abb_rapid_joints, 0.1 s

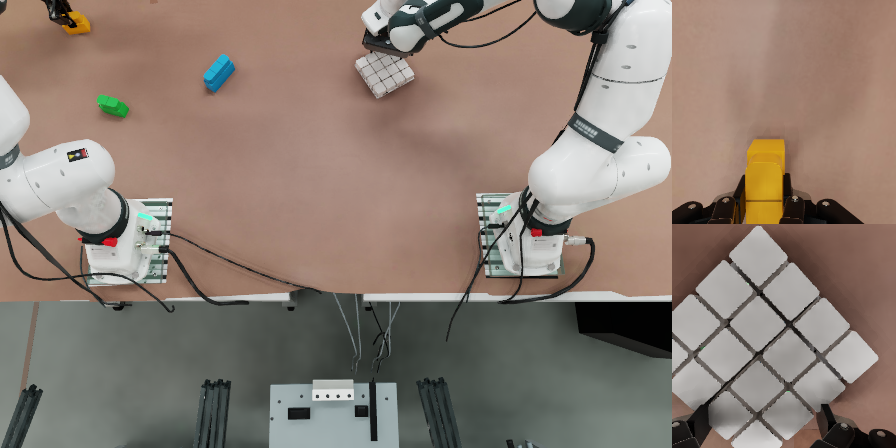R joints 10 38 23 -114 -25 148 -116, 502 -187 10, -1 2 -100, 26 96 2, 84. L joints 23 38 -5 -102 5 140 96, 623 734 42, -1 0 -100, -99 -16 1, 31. Camera -289 -20 1163, 24 -1 -97, -2 -100 0
T_ROB_R: MoveAbsJ [9.8,37.7,23.2,-113.9,-24.6,148.2,-115.5], vmax, fine, tool0;
T_ROB_R: g_MoveTo 84.5;
T_ROB_L: MoveAbsJ [23.4,38.4,-4.7,-101.7,5.1,139.6,95.9], vmax, fine, tool0;
T_ROB_L: g_MoveTo 31.5;

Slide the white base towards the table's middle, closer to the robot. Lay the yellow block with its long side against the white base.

T_ROB_R: MoveAbsJ [11.8,32.4,23.4,-121.8,-25.6,150.1,-112.2], vmax, fine, tool0;
T_ROB_L: MoveAbsJ [23.3,38.4,-4.6,-101.7,5.1,139.6,95.9], vmax, fine, tool0;
T_ROB_L: g_MoveTo 0.0;
